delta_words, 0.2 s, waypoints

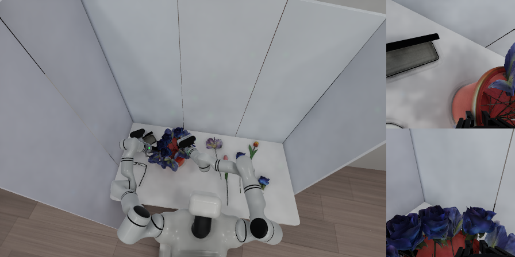R -64 1137 617, -41 57 71, 88 2 48, 19. L -206 1204 577, 33 89 33, 92 -38 11, 21. Camera 1361, 1 85 53, 100 -1 0

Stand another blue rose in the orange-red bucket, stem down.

R right 17 up 15 near 16 tipnear 1 cw 1 open 1 L right 0 tipaway 0 close 21
